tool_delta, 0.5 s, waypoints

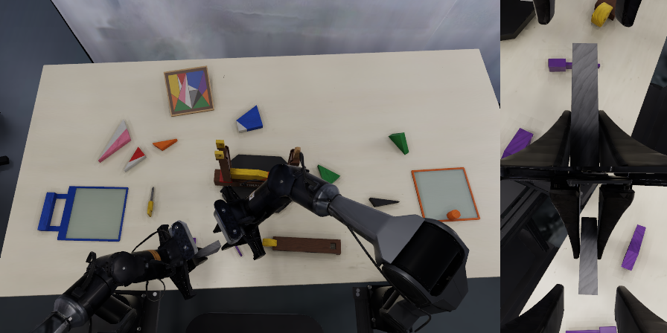R -66 760 138, -58 74 -34, -45 5 89, 35. L -123 806 104, 57 79 23, 46 -8 -89, 15. Camera 907, -1 93 37, 100 1 0

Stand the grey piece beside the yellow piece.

R499502505501500499500 L500500500500500500485
